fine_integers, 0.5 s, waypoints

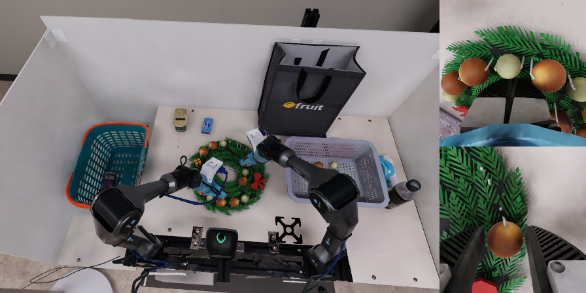R 357 -88 45, 31 4 -95, 39 -92 9, 41. L 223 74 33, 20 -34 -92, 54 82 -19, 0. Camera -136 42 974, 51 3 -86, 6 -100 1
35729,-8770,4461,30073,6376,4864,4103,22321,7364,3273,7697,27126,-4077,0

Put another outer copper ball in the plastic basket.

35580,-9123,9232,30169,5993,4789,2142,20408,8693,1410,8062,28012,-3703,0
